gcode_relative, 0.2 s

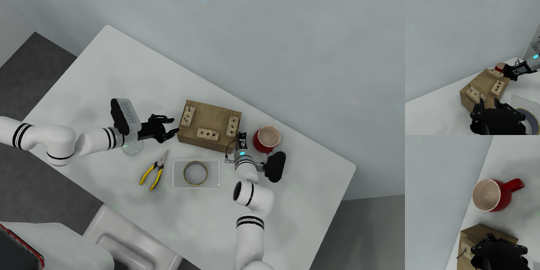R 550 -214 82, 59 28 -76, -69 -32 -65, 0. L 450 -14 178, 66 -45 -60, -57 -82 0, 30. Camera 258 -222 986, 25 13 -96, 49 -87 1

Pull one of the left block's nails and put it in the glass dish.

T1 G91 G1 X-6.3 Y-6.7 Z5.4 A0.1 B0.0 C0.0 S29.0
T2 G91 G1 X7.2 Y-2.1 Z-4.5 A-0.5 B-0.2 C0.4 S29.0
